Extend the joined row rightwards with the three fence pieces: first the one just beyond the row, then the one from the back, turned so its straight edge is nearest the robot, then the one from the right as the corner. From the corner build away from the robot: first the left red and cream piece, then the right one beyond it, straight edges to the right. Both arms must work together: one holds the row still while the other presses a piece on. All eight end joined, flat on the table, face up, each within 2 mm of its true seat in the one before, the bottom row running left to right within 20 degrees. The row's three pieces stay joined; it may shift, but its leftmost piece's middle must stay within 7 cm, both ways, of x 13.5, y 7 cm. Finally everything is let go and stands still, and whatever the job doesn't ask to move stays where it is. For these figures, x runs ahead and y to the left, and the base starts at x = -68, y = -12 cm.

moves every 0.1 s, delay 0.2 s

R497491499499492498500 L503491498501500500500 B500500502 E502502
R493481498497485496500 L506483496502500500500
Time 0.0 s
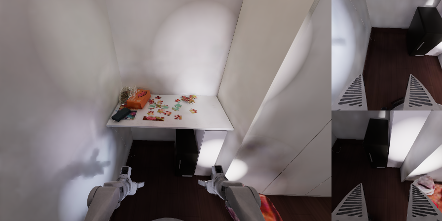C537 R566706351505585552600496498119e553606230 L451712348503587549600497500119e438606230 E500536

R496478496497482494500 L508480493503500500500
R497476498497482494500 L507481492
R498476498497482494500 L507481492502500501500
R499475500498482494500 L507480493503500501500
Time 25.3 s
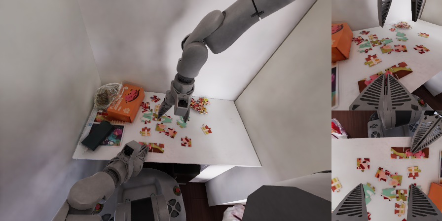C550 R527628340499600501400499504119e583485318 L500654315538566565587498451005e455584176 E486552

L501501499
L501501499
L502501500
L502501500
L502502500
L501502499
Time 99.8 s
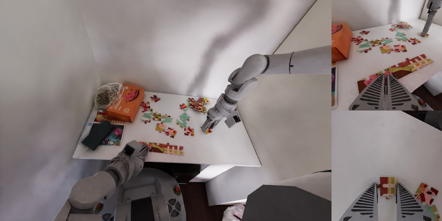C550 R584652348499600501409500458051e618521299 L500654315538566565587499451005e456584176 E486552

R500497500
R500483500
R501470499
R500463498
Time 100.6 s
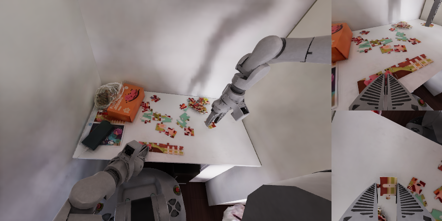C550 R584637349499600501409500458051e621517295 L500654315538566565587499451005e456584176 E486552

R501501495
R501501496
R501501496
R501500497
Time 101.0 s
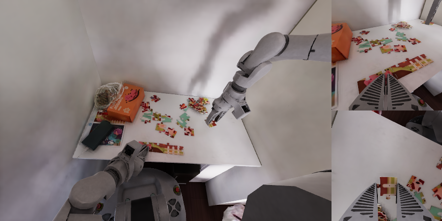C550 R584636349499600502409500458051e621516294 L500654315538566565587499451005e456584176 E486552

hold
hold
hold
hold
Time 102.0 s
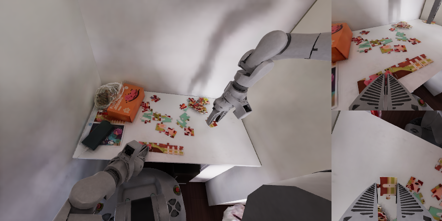C550 R585635348499600501409500458051e621516294 L500654315538566565587499451005e456584176 E486552

Re499495501
R498498505
R497499504
R498499503
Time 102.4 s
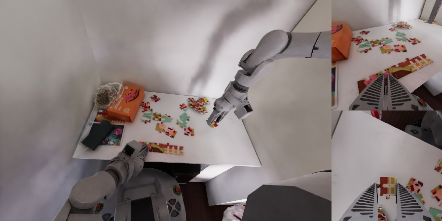C550 R585634347500600500409500458051e621515294 L500654315538566565587499451005e456584176 E486552

R498499503
R499500502
R499500502
hold
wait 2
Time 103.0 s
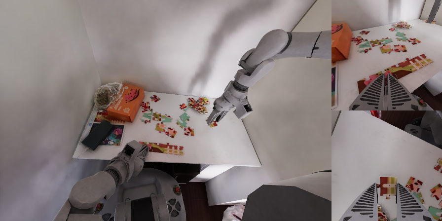C550 R584634348499600501409500458051e621515294 L500654315538566565587499451005e456584176 E486552

hold
R499502499500498499500e500500501
R497506494500492498500e498500503
R494513487500485496500e497500506
R488519479499478496500e495501510
R481522474498472496500e493501513
R475523468498469496500e491502515
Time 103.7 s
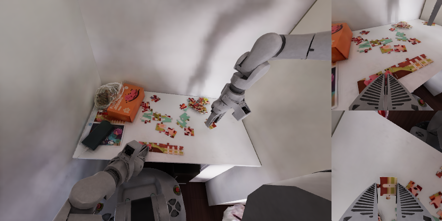C550 R583637346503600502417504445051e620515296 L500654315538566565587499451005e456584176 E486552

R470524462498466498500e490504515
R464522457497465500500e490505515
R461518455496467502500e489506516
R463515453496470503500e490507514
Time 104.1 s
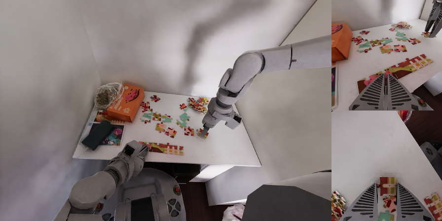C550 R572645336506600504451506413051e617515301 L500654315538566565587499451005e456584176 E486552

R467512457496474503500e491507512
R473508464496480503500e492506510
R485505475497489502500e496504505
R495503488499496501500e499502502
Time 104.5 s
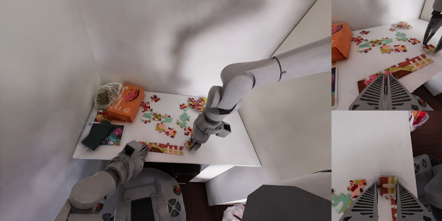C550 R556650321500600502489502401051e613517306 L500654315538566565587499451005e456584176 E486552

R499502496
R502502498
R502501498
R502501498
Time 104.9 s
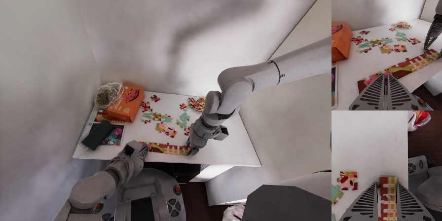C550 R553651317498600500496500400051e612518307 L500654315538566565587499451005e456584176 E486552

R502502498
R502501498
R502501498
hold
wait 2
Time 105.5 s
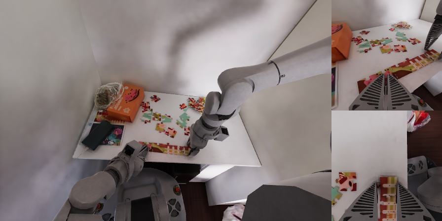C550 R554651317499600500496500400051e612518307 L500654315538566565587499451005e456584176 E486552

R500501500
R500502500
R500502500
hold
R500502501
R500502501
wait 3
R500501501
hold
R500501500
hold
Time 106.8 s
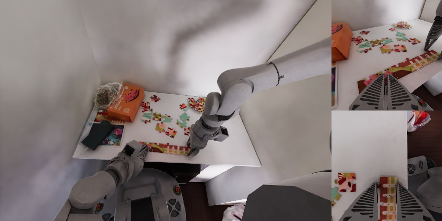C550 R554652317499600500496500400051e612518307 L500654315538566565587499451005e456584176 E486552

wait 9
R500501501
hold
hold
R499500499
hold
R500501499
hold
hold
hold
hold
hold
hold
hold
hold
R500500500500501500514
R500500500500501500507
R500498500
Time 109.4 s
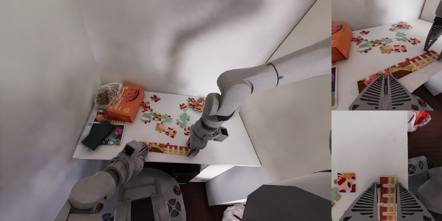C550 R554652317499600500496500400053e612519307 L500654315538566565587499451005e456584176 E486552

R500496501
R500488501
R501482500
R501488501
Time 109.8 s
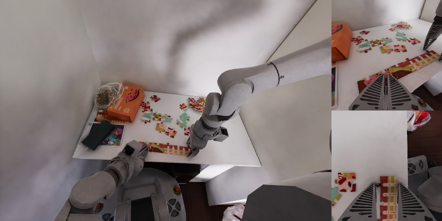C550 R554651317498600500495500400058e612518307 L500654315538566565587499451005e456584176 E486552

R502495501
R502499499
R502500499
R503500499
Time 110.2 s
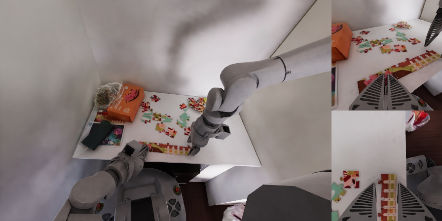C550 R553647317498600501495501400058e613516306 L500654315538566565587499451005e456584176 E486552

R503500499
R502500499
hold
hold
hold
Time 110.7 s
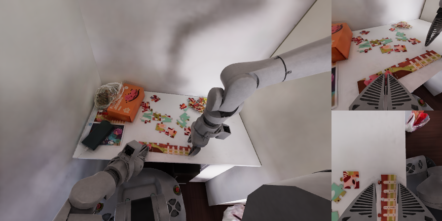C550 R554647317499600500495500400058e613516306 L500654315538566565587499451005e456584176 E486552

hold
R499500499e499500501
R493500497499502501500e498500502
R486501495498504503500e498500503
R477501494497506506500e498500503
R469500493497509508500e497499504
R464499494496512508500e496500505
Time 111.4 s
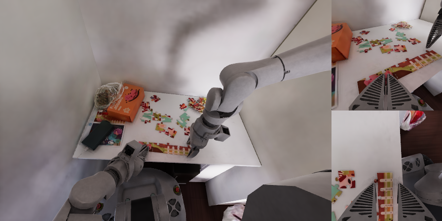C550 R551647314496600497491497400058e613516306 L500654315538566565587499451005e456584176 E486552

R461497496496514509500e495501506
R457496500496516510500e495500506
R456495504496519509500e494500507
R456494511497522508500e493501508
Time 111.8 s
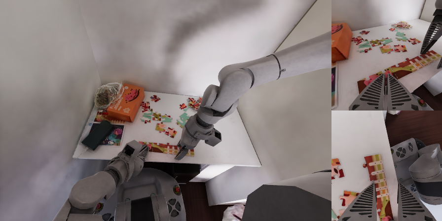C550 R536646310483598493474489404058e611516308 L500654315538566565587499451005e456584176 E486552

R456493518497524508500e493502508
R460493525497526507500e493502508
R466494532497528505500e492502508
R474496537498530503500e492502508
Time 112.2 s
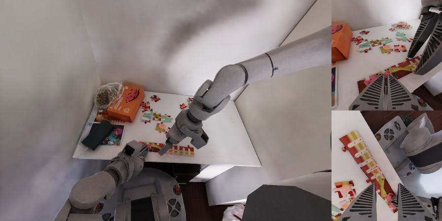C550 R520644313470595495446478419058e609516310 L500654315538566565587499451005e456584176 E486552

R482499540498531501500e492502508
R490502541497531499500e491502508
R500505540497531497500e491502508
R509507537497531495500e492502507
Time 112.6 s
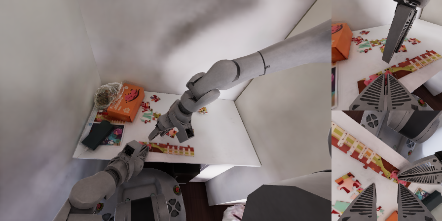C550 R511643326467594504417473451058e606517313 L500654315538566565587499451005e456584176 E486552

R515508532496530494500e492502507
R520509526495528493500e493502506
R524509520495526492500e493502506
R526509513495525492500e494502505
